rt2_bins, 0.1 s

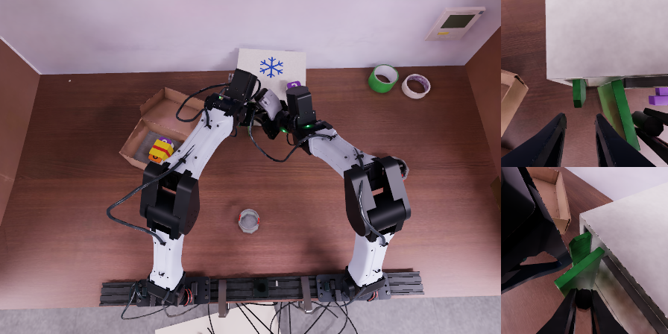R 494 4 124, 51 68 -53, 81 -59 1, 15. L 501 61 125, 50 -4 -87, -14 -99 -3, 26. Camera 29 34 894, 36 -1 -93, -2 -100 0

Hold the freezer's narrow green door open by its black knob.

0 130 127 128 128 129 126 255 128 128 128 128 127 128 194
